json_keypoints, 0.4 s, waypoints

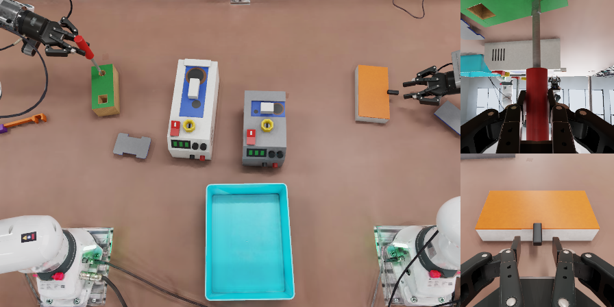R 518 -565 63, 11 83 -54, 99 -13 0, 42. L 605 493 205, -23 -88 -41, 97 -25 -1, 26. Camera -38 27 1054, 32 1 -95, -1 -100 -1
{"right": {"points": [505.2, -664.9, 128.4, 487.3, -561.0, 63.3, 548.5, -568.8, 63.3]}, "left": {"points": [632.6, 598.5, 254.3, 627.1, 487.0, 204.5, 582.3, 498.6, 205.0]}}

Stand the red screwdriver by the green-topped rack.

{"right": {"points": [505.2, -664.9, 128.4, 487.1, -561.0, 63.3, 548.7, -568.8, 63.3]}, "left": {"points": [633.0, 598.9, 250.5, 615.6, 490.8, 200.4, 596.2, 495.8, 200.3]}}
